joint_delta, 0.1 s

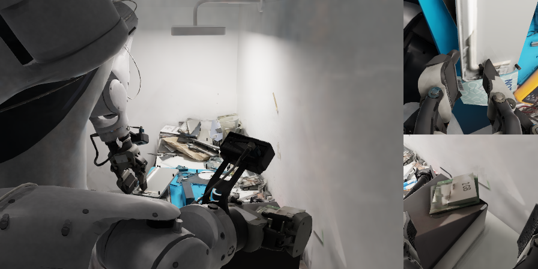R joints -143 -85 127 -131 -65 -38 -1, 254 -343 193, 94 25 -25, 26 -97 -1, 121. L joints -2 -66 43 -132 -118 6 65, 197 84 65, 26 -11 -96, 67 -70 26, 24. Camera -85 -668 483, 51 80 -33, 84 -54 0

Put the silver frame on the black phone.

L522479500516507488509486
